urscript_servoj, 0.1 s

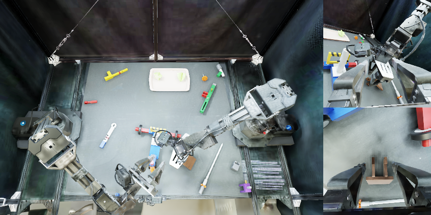R joints 21 15 21 -4 50 55, -135 -107 33, 3 5 -100, 85 -52 0, 49. L joints -47 39 -5 87 96 -155, -182 -5 187, 77 -64 3, -57 -65 50, 49. Camera -319 -5 974, 41 -2 -91, -2 -100 2
servoj([0.3585, 0.2687, 0.3706, -0.0614, 0.8713, 0.9643]) # right
rq_move(50) # right
servoj([-0.8133, 0.6880, -0.0850, 1.5162, 1.6786, -2.6990]) # left
rq_move(48) # left

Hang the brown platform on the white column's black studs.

servoj([0.3515, 0.2815, 0.3708, -0.0584, 0.8587, 0.9549]) # right
rq_move(49) # right
rq_move(49) # left
